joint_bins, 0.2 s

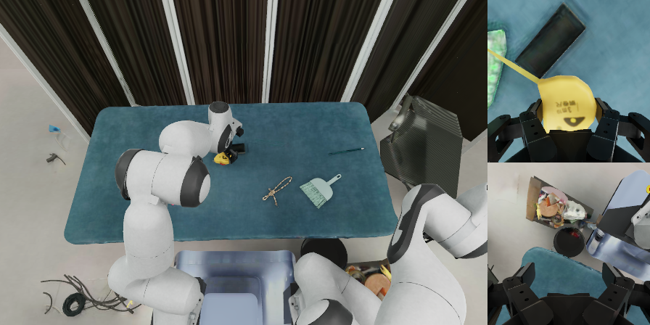R joints -36 -43 -21 -154 -14 110 60, 166 -525 299, -1 4 -100, -49 87 4, 85. L joints -15 25 2 -119 -2 143 -19, 565 114 74, -3 0 -100, -61 -79 2, 62. Camera -96 -9 1209, 49 3 -87, 4 -100 -1

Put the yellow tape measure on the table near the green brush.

128 128 128 128 128 128 128 255 123 126 124 125 130 129 127 65
